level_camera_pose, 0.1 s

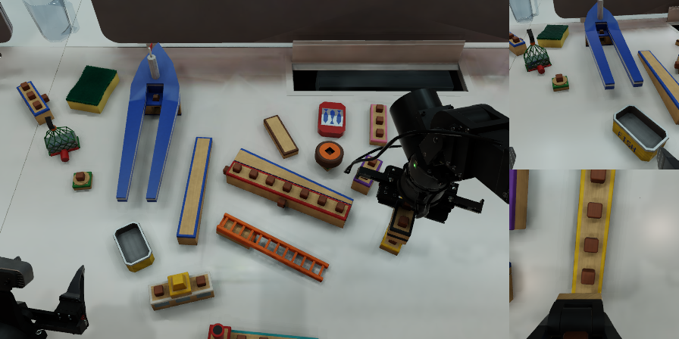R 235 626 366, 10 97 21, 93 -1 -37, 31. L -279 597 251, 14 28 95, 99 0 -14, 89. Camera 719, 0 82 57, 100 0 0
R559657342510597521593499463031 L430649313514528595599500486089

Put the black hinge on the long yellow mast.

R561660344513597521588499453000
